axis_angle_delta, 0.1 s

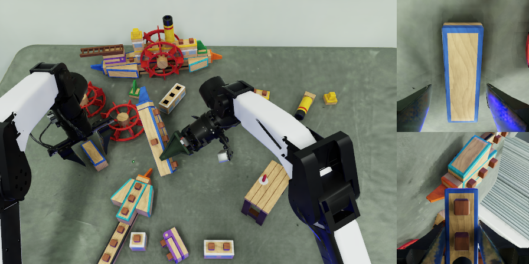R 379 66 96, -34 80 -49, -63 20 75, 31. L 418 261 21, -21 -16 -96, 63 -78 0, 56. Camera 5 -8 708, 58 0 -81, 1 -100 0

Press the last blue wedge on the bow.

right position: 0.0 0.0 0.0; gripper: 0.0
left position: 0.2 -0.1 0.0; rotation: -0.09 -0.99 -0.07 0.7; gripper: 5.8
